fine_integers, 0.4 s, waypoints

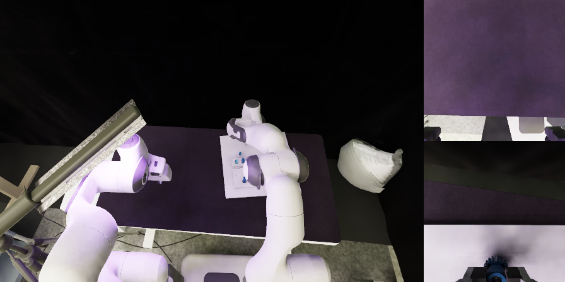R 729 -198 32, 0 0 -100, 9 -100 0, 14. L 328 243 305, 0 1 -100, -5 -100 -1, 78. Camera -102 -42 1215, 56 3 -83, 2 -100 -3
72901,-19782,3230,31370,1345,-15,1423,32788,24339,30454,-31287,762,-19,7800

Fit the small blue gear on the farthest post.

72916,-19778,2933,31373,1295,-20,2926,32788,24339,30453,-31287,763,-19,7800
